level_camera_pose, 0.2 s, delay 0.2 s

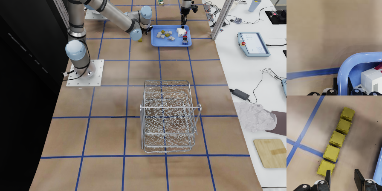R -4 920 1098, -7 91 41, 92 -10 39, 42. L 343 967 1249, -1 96 -26, -2 -26 -96, 16. Camera 988, -1 87 49, 100 1 0
R499730524493591541592490539042 L586742562499596474498474404016

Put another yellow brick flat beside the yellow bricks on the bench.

R530728535499599510573494568042 L586742562499597474498474404000
